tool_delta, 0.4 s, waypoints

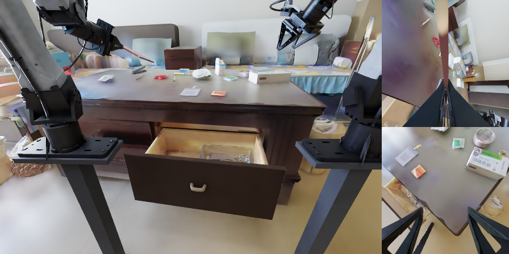R 333 34 661, -30 83 47, 85 1 53, 83. L -271 21 726, 34 35 87, 48 -86 16, 5. Camera 225, -1 46 89, 100 3 0

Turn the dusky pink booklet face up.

R499500500500500500501 L515524494500505607495
